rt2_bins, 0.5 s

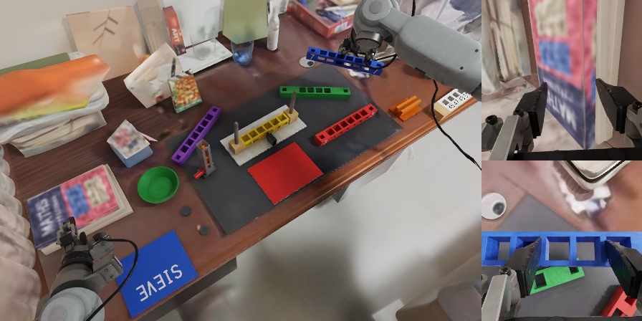R 773 -348 143, 35 -40 -85, -73 -68 2, 62. L 643 565 79, 84 10 -54, -54 -4 -84, 46. Camera 231 308 814, 47 -22 -86, -44 -90 -1

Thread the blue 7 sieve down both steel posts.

0 122 178 157 131 131 165 202 128 128 128 128 128 128 139
